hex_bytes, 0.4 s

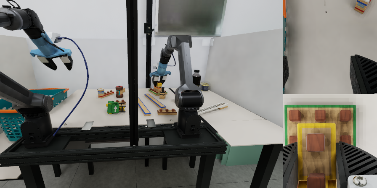R 125 250 1020, -15 92 37, 92 -1 40, 31. L -387 83 681, 1 75 66, 100 -1 -1, 59. Camera 318, 0 31 95, 100 0 0

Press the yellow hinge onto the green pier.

86581378D7DA8577E6FFF8008008008008008005EA
